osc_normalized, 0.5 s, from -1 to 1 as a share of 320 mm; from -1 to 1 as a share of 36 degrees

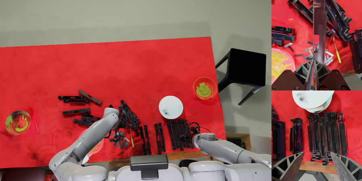R 218 -262 156, 26 24 -94, 2 -97 -24, 50. L 294 162 157, -3 1 -100, -20 -98 0, 2. Camera 49 30 1524, 34 0 -94, -6 -100 -1

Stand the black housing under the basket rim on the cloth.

[0.000, 0.000, 0.000, 0.000, 0.000, 0.000, -0.22, -0.051, -0.162, -0.081, -0.031, 0.031, 0.106, 1.00]
